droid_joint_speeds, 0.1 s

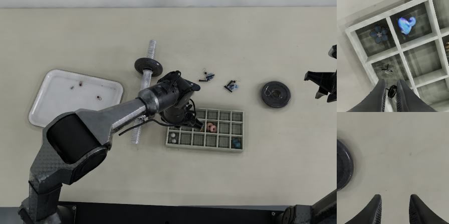R joints -20 108 -78 2 62 -2, 347 -423 107, 3 -1 -100, -33 -94 0, 26. L joints -48 121 -87 0 61 -20, 277 0 50, -1 1 -100, -46 -89 0, 10. Camera 0 2 855, 36 2 -93, 3 -100 -1

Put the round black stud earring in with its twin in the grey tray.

[0.00, 0.00, 0.00, 0.00, 0.00, 0.00, 0.75, -0.02, 0.01, 0.00, 0.02, 0.01, -0.03, 0.75]
